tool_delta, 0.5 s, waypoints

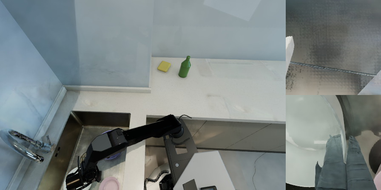R -294 902 62, -27 96 -3, 96 27 11, 4. L 99 618 -379, -93 35 -13, -12 3 99, 101. Camera 964, 0 80 60, 100 0 0

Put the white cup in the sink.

R497504512500500500496
